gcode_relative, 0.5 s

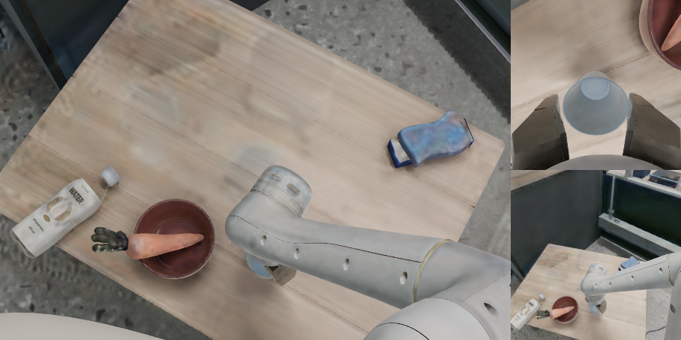R 431 -34 73, 1 0 -100, 66 75 1, 71. Camera 150 -72 1332, 32 7 -94, 21 -98 0

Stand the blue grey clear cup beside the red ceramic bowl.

G91 G1 X-0.7 Y-0.5 Z-4.4 A-0.1 B0.2 C0.0 S37.1
